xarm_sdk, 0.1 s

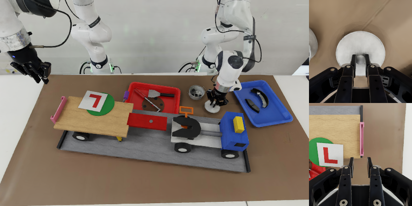R 540 -478 387, 0 -1 -100, -15 -99 1, 28. L 427 326 46, -2 1 -100, 71 70 -1, 18. Camera 1029 -78 907, -58 5 -81, 4 100 3
right.set_servo_cartesian([539.7, -478.3, 387.3, 179.6, 0.1, -8.7])
right.set_gripper_position(271)
left.set_servo_cartesian([427.3, 325.6, 46.0, -179.7, -1.0, 134.7])
left.set_gripper_position(174)

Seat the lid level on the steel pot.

right.set_servo_cartesian([539.8, -478.4, 387.3, 179.6, 0.1, -8.7])
right.set_gripper_position(268)
left.set_servo_cartesian([391.7, 302.1, 90.7, -182.5, -1.6, 138.3])
left.set_gripper_position(2)
